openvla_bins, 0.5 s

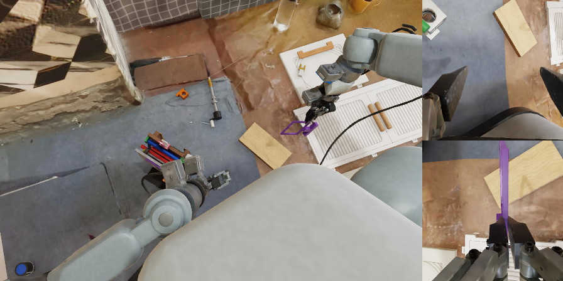R 309 -61 1043, -26 59 77, -38 -79 48, 5. L 15 96 903, 34 -16 93, 89 -28 -37, 73. Camera 1202, 0 -29 -96

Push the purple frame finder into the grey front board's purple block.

80 145 107 108 117 167 0 128 128 128 128 128 128 185
